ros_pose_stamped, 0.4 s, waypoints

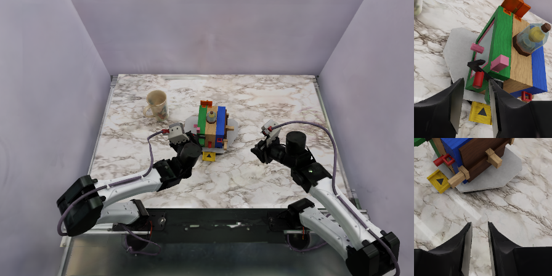R 241 -147 168, 66 62 -42, 69 -73 0, 21. L 285 98 162, 97 -2 -26, 9 -90 43, 32. Camera -162 46 951, 50 -1 -87, -1 -100 1
right_pose: {position: {x: 0.2415, y: -0.1474, z: 0.1684}, orientation: {x: -0.782, y: -0.313, z: -0.501, w: 0.199}}
right_gripper: {position: 0.0212}
left_pose: {position: {x: 0.2853, y: 0.0984, z: 0.1621}, orientation: {x: 0.774, y: 0.171, z: 0.591, w: 0.145}}
left_gripper: {position: 0.0321}

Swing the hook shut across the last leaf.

right_pose: {position: {x: 0.2414, y: -0.1474, z: 0.1681}, orientation: {x: -0.782, y: -0.313, z: -0.501, w: 0.199}}
left_pose: {position: {x: 0.2858, y: 0.0970, z: 0.1629}, orientation: {x: 0.775, y: 0.169, z: 0.590, w: 0.149}}
left_gripper: {position: 0.0314}
